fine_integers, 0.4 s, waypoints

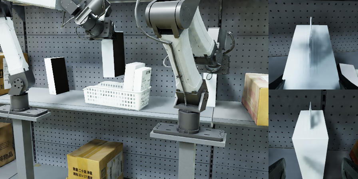R 321 -336 168, 96 12 -25, 12 -99 0, 71. L 234 56 280, 93 -8 -37, -7 -100 6, 48. Camera -785 -437 305, 92 35 -21, 35 -94 0
32146,-33628,16845,-24184,-1493,-18783,7077,23444,5571,28036,25316,-340,17108,4758

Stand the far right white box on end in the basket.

36260,-33521,17094,-24003,-1403,-19473,7170,23025,2618,25460,25478,-501,17363,4231
